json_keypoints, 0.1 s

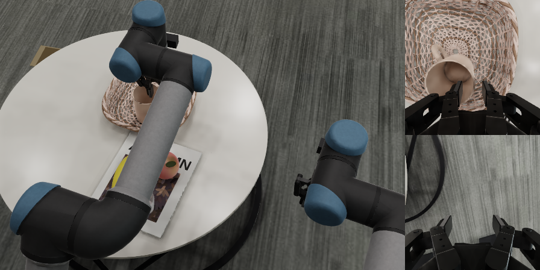R 430 -247 142, 0 0 -100, -30 -95 0, 60. L 756 178 124, 1 0 -100, -16 -99 0, 30. Camera -123 -20 1208, 57 5 -82, 8 -100 0
{"right": {"points": [430.4, -247.2, 262.0, 442.3, -209.1, 141.9, 417.9, -285.6, 142.1]}, "left": {"points": [755.6, 177.7, 243.5, 752.3, 153.1, 123.5, 760.3, 202.6, 123.6]}}

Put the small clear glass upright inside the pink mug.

{"right": {"points": [430.3, -247.0, 261.7, 442.2, -208.9, 141.6, 417.8, -285.5, 141.8]}, "left": {"points": [703.5, 178.9, 274.1, 698.8, 146.6, 154.0, 709.4, 211.6, 154.2]}}
